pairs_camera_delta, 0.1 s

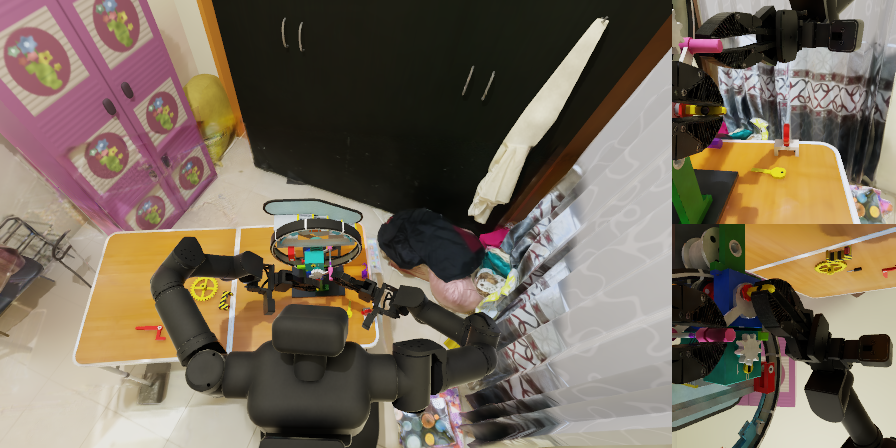R -5 192 1358, -90 -37 21, 2 -53 -85, 14. L -76 233 1392, 89 20 41, -46 48 75, 10. Camera 1521, 2 -52 -85

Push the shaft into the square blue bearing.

R: position x=+0 y=+0 z=+0 grip=-14 | L: position x=+0 y=-8 z=+3 rotation rx=+0.6 ry=-0.2 rz=-0.4 grip=-10
